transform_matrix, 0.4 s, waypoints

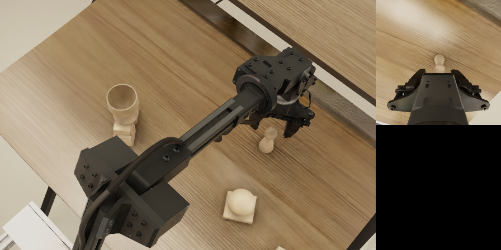R 407 -18 83, 0 0 -100, 45 -90 0, 39. Camera 85 -139 748, 32 29 -90, 67 -74 0
matrix: 0.895 0.445 -0.005 0.407 0.445 -0.895 -0.004 -0.018 -0.006 0.002 -1.000 0.083; gripper: 0.039

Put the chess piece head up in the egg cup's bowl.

matrix: 0.903 0.429 -0.012 0.408 0.429 -0.903 0.003 -0.020 -0.009 -0.008 -1.000 0.054; gripper: 0.040
